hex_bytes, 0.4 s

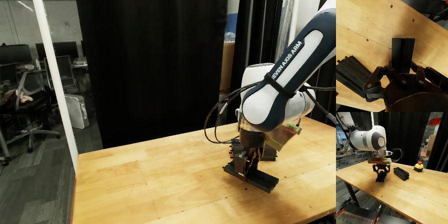R 238 436 567, 0 100 0, -73 0 -68, 64. Camera 479, -2 35 94, 100 5 0

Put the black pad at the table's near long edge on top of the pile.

64F3546DC8067FE328B6D
